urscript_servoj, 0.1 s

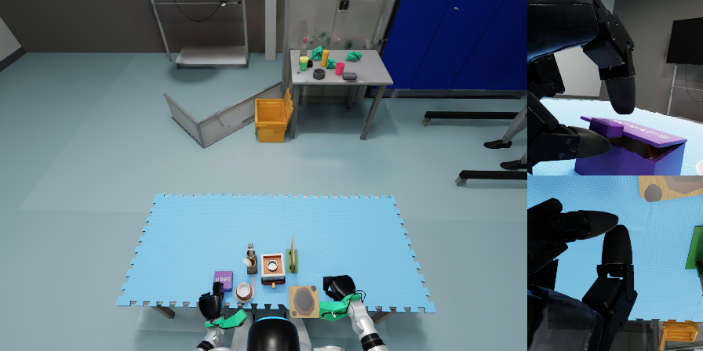R joints 14 -58 6 -14 -25 0 -1, 248 -215 115, 12 28 -95, 91 36 22, 0, tips -1 81 129, 0 89 128, -43 38 56. L joints 3 39 -37 12 25 18 71, 275 215 65, 77 3 -64, -64 -2 -77, 23, tips 10 -72 132, 9 -100 133, -38 -38 67. Camera -45 6 1182, 64 2 -77, -1 -100 -3
servoj([0.2405, -1.0168, 0.1028, -0.2424, -0.4284, -0.0045, -0.0220]) # right
rq_move(255) # right
set_thumb([-0.001, 0.081, 0.129]) # right
set_index([0.000, 0.089, 0.128]) # right
set_middle([-0.043, 0.038, 0.056]) # right
servoj([0.0539, 0.6801, -0.6431, 0.2063, 0.4311, 0.3171, 1.2467]) # left
rq_move(199) # left
set_thumb([0.010, -0.072, 0.132]) # left
set_index([0.009, -0.100, 0.133]) # left
set_middle([-0.038, -0.038, 0.067]) # left

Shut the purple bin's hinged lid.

servoj([0.0386, 0.6363, -0.6646, 0.3335, 0.4410, 0.2283, 1.3112]) # left
rq_move(159) # left
set_thumb([0.010, -0.071, 0.132]) # left
set_index([0.009, -0.100, 0.134]) # left
